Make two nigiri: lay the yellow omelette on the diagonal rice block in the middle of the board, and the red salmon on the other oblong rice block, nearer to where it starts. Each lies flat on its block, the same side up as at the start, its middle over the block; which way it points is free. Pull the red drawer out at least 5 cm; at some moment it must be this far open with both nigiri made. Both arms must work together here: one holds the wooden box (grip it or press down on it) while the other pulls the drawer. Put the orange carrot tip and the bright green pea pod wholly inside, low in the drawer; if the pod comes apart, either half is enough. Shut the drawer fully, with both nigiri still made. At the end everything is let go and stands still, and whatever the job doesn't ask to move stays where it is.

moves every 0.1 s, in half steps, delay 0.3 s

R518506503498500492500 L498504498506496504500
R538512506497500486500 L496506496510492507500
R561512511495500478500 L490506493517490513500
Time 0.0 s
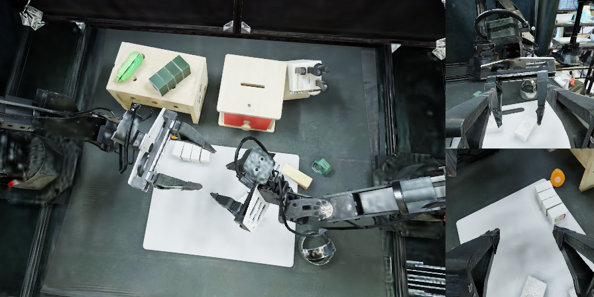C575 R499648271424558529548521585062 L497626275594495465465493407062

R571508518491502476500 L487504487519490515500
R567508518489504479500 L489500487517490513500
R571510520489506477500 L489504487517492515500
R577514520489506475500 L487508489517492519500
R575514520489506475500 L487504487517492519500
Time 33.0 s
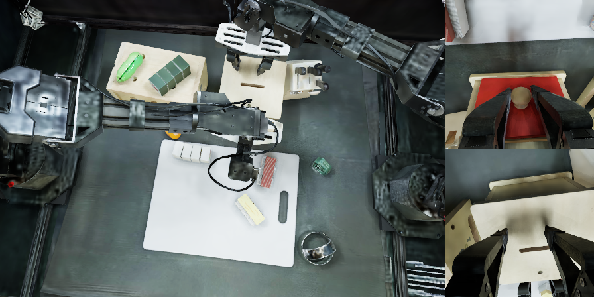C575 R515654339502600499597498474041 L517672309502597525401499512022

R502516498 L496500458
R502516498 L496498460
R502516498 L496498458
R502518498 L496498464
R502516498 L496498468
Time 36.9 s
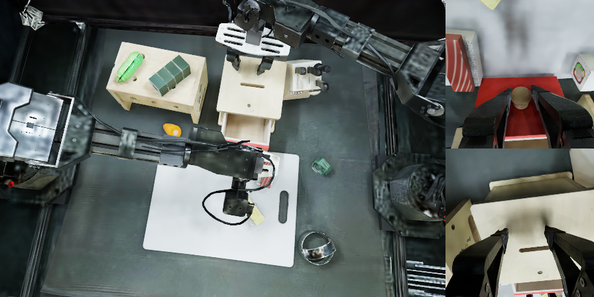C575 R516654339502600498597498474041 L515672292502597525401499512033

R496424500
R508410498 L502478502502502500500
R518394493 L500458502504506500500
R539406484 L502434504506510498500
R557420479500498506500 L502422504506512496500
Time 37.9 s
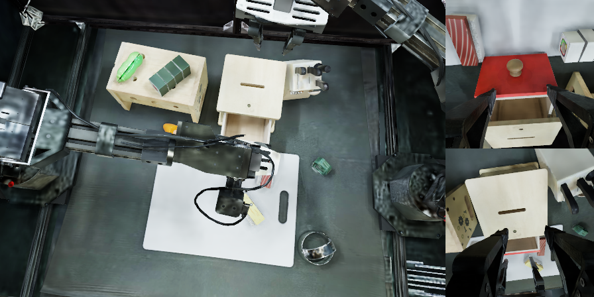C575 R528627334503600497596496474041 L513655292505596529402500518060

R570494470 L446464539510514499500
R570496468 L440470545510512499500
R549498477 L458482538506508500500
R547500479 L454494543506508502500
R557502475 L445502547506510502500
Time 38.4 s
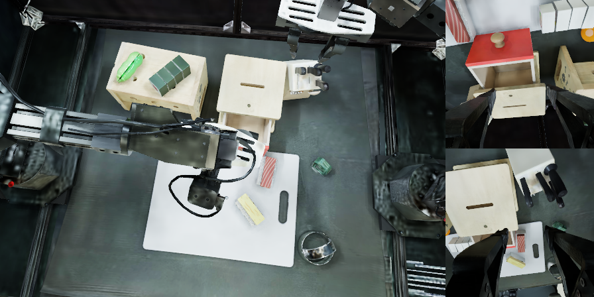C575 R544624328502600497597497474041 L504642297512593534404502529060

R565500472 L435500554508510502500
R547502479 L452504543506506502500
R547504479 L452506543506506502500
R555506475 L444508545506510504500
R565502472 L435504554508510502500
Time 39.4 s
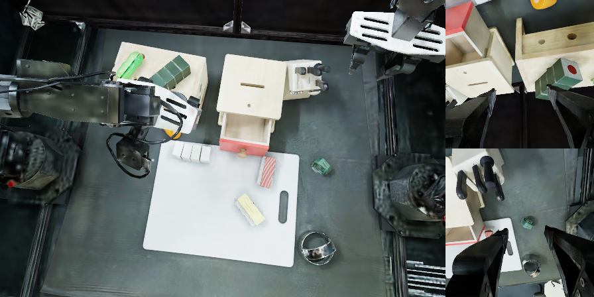C575 R568622319501600498597498474041 L480635312521590539409504541060

R521508489 L452510541506506504500
R514510491 L444510543506508506500
R512508493 L435508552506510506500
R508508496 L452512539504506506500
R502510496 L454514539504506506500
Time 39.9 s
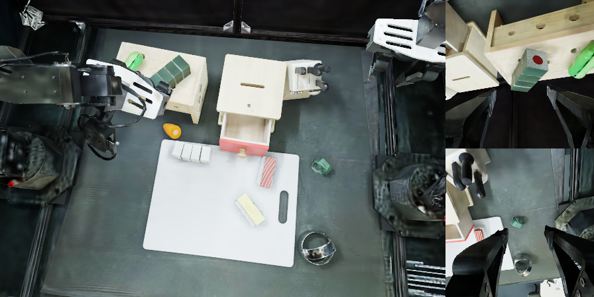C575 R576621316501600499597499474041 L467632320526587542412504547060

R498512498 L448516541504508506500
R496510500 L443516547506508506500
R496510500 L456518538504504506500
R496510500 L469534528500504506500
R496510500 L475544523500504506500
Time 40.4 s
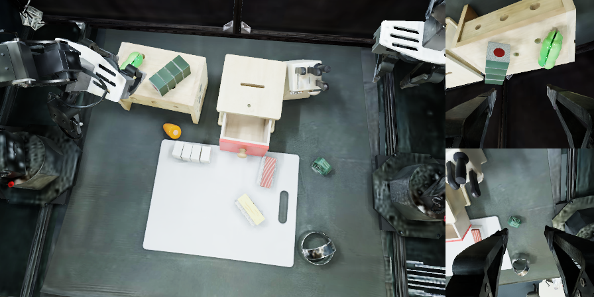C575 R577621315501600498597499474041 L454629328530584545415502553060

R496510500 L479548521500502508500
R496510500 L483544519498502508500
R496510500 L491536515498502508500
R496510500 L495536512498500508500
R496510500 L500538508498500508500
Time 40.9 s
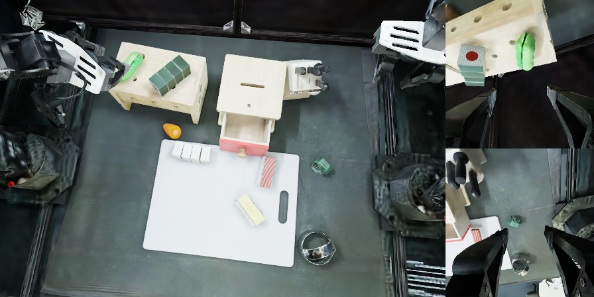C575 R577621315501600498597499474041 L448632332532583546417502556060

R496510500 L500542508496500508500
R496510500 L500542508496500508500
R496510500 L499542510496500508500
R496510500 L500542508497500510500
R496510500 L500536508497498510500
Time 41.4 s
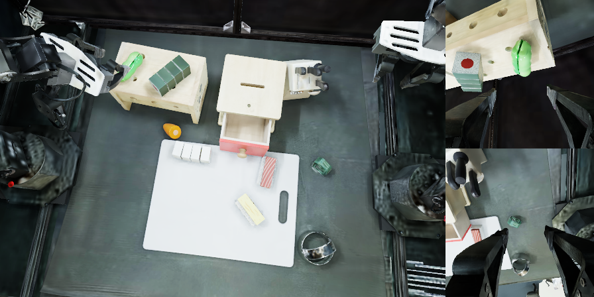C575 R577621315501600498597499474041 L447635332533582546417502556060

R496510500 L498532508497498510500
R496510500 L500528506496500508500
R496510500 L500528506496500508500
R496510500 L500526506496500508500
R496510500 L500524508496500508500
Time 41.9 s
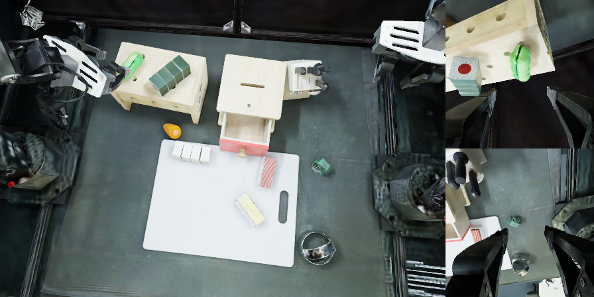C575 R577621315501600498597499474041 L447637333533582546417502556060

R498510500 L500524508496498508500
R498510500 L500524508499500510500
R498510500 L500524506499500510500
R496510500 L500524506496500508500
R496510500 L500526506496500508500
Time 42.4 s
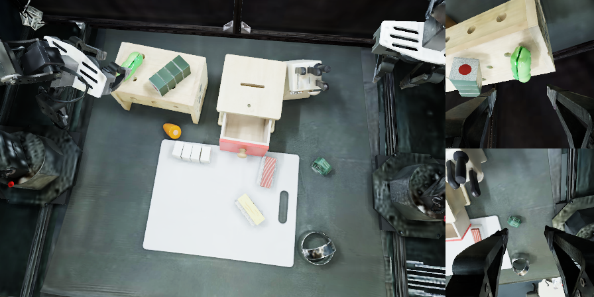C575 R577621315501600498597499474041 L447637333533582546417502556060

R498510500 L502524506496500508500
R496510500 L500524506496500508500
R496510500 L500524506496500508500
R496510500 L500524506496500508500
R496510500 L500524508499500510500
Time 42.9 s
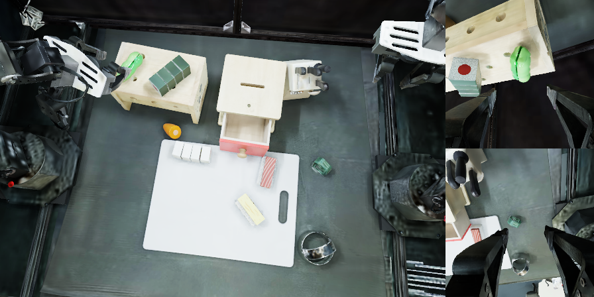C575 R577621315501600498597499474041 L447637333533582546417502556060

R496510500 L500524508499500510500
R496510500 L500524506499500510500
R496510500 L502526506496500508500
R496510500 L502526506496500508500
R496510500 L502526506496500508500
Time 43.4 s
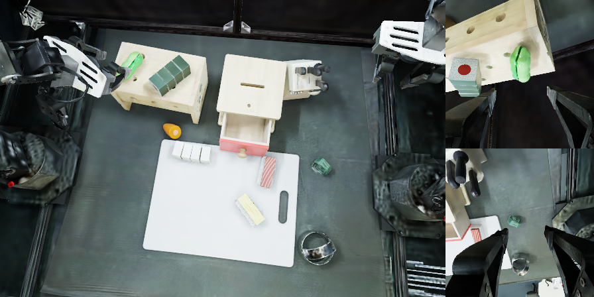C575 R577621315501600498597499474041 L447637333533582546417502556060

R496510500 L500526506496500508500
R498510500 L502524506496500508500
R498508500 L500524506497500510500
R498506500 L500526506497500510500
R496506502 L500524506497500510500
R496506502 L502524506496500508500
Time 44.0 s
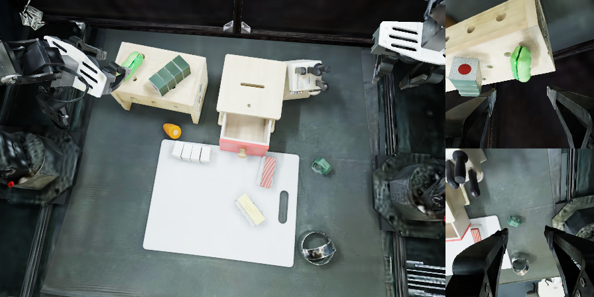C575 R577622315501600498597498474041 L447637333533582546417502556060

R498506502 L502524506496500508500
R498506500 L502524506498500508500
R498506500 L502524506498500508500
R496506502 L502536508496498508500
R496506500 L500548508496496508500
R498506500 L500558508497496510500
R498504500 L500560508497496510500
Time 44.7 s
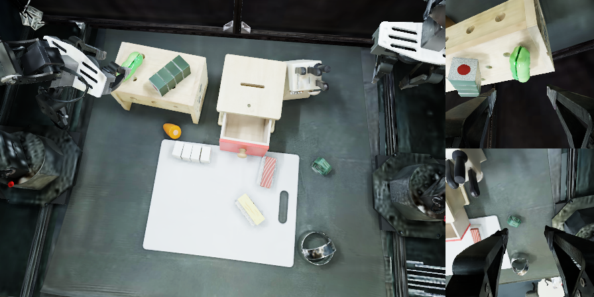C575 R577622315501600498597498475041 L447637333533582546417502556060

R498506500 L500550506497498510500
R498506500 L500548504496500508500
R498506500 L500546504496500508500
R496506500 L500546504496500508500
R498504500 L498540504497500510500
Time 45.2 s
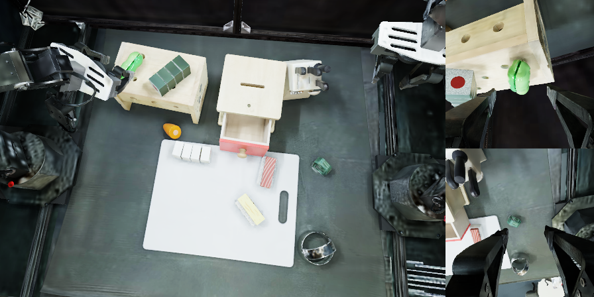C575 R577622315501600497597498475041 L447643334532582547415502553060

R498506500 L498540504497500510500
R496504500 L498542502497500510500
R498504500 L498544502496500508500
R498506500 L498540502496500508500
R498504500 L498534504496500508500
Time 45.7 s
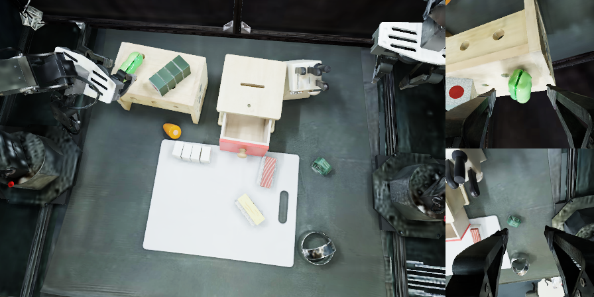C575 R577622315501600497597498475041 L447647334532582547415502553060

R498504500 L498530504497500510500
R498506500 L498528504497498510500
R498506500 L498526502497500510500
R498506500 L498526504496500508500
R496504500 L498526502496500508500
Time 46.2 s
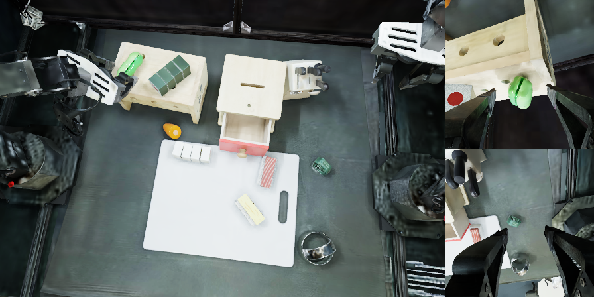C575 R577622315501600497597498475041 L447648334532582547415502553060

R498506500 L498526502496500508500
R496504502 L498526502496500508500
R496504502 L498526502496500508500
R498504500 L498526502496500508500
L498526502496500508500
R498502500 L498526502497500510500
R498502500 L498526502497500510500
L498518502498500506500
R498502500 L498516502
R498502500 L498516502498500506500
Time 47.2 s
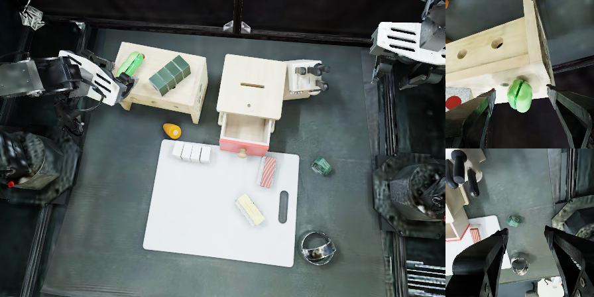C575 R577622315502600497597498475041 L447650334530583547415501553060

L500514502
L500516502
L500516502
L500516502
L500514502
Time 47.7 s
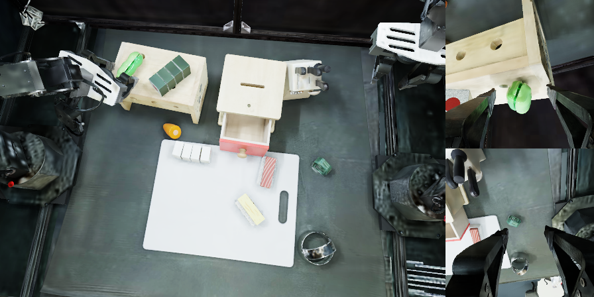C575 R577623315502600497597497475041 L447650334530583547415501553060

L500514500
L500514500
L500514502
L500514500
L500514500498500504493
L500514500498500504493
L500514500498500504486
L500514500498502504486
L500514500498502504486
L500516500496502506486
L500514500498502506486
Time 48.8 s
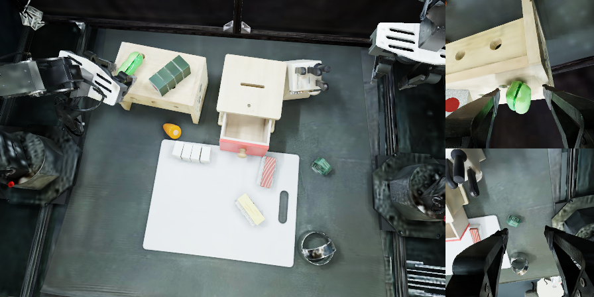C575 R577623315502600496597497475041 L447650334530583547415501553044

L500514502498500506486
L500512502498500506486
L498514502498500504486
L500512502498500504493
L498514502498500504493
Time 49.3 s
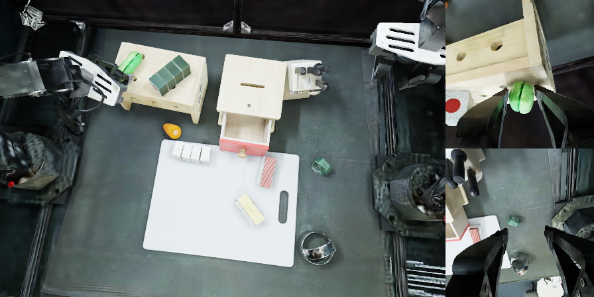C575 R577623315502600496597497475041 L447650334530583547415501553029

L500514502498500504493
L500514502
L500512502
L498514500498500506490
L500514500
L500514502
L500514502
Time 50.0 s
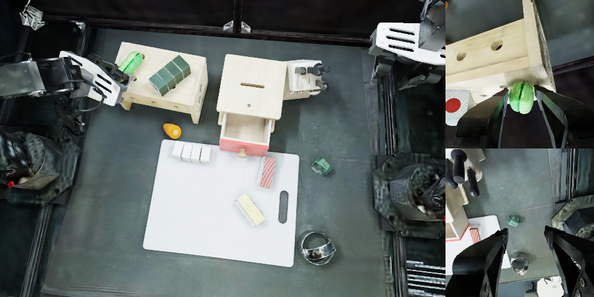C575 R577623315502600496597497475041 L447650334530583547415501553029

L500514502
L500492500490498507490
L500470500484496507490
L504438502476492507490
L508414504470488506490
L522412495464486508490
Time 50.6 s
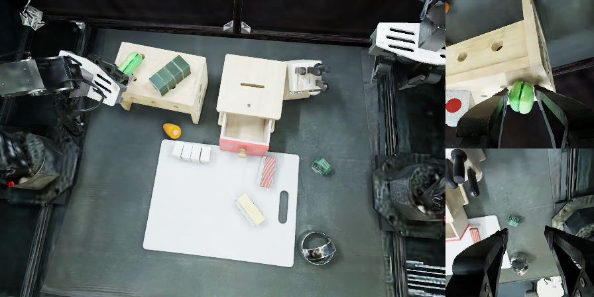C575 R577623315502600497597497475041 L447648333528586543415501553029

L535418488460486508490
L557440479460488508490
L569460474462488508490
L557480481472492508490
L563494477474494507490
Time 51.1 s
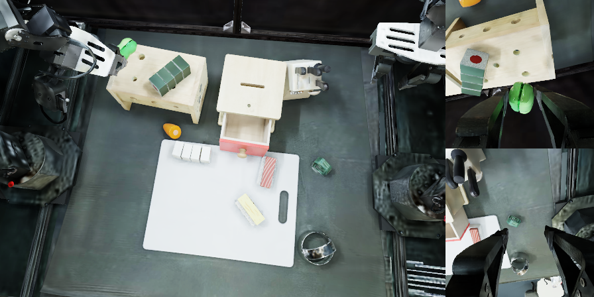C575 R577623315502600497597497475041 L451630330521595523410510543029

L571504472474492507490
L578508468474492505490
L582512465474494505490
L584514465474492505490
L582516463474492505490
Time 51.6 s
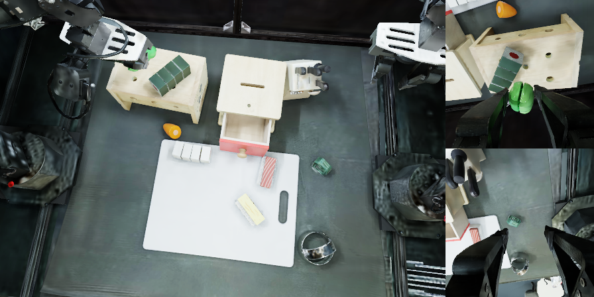C575 R577623315502600497597497475041 L464627324516599504407514534029

L582516461474494505490
L584516463474492505490
L584514463474492503490
L582514463474492503490
L582514463474494503490
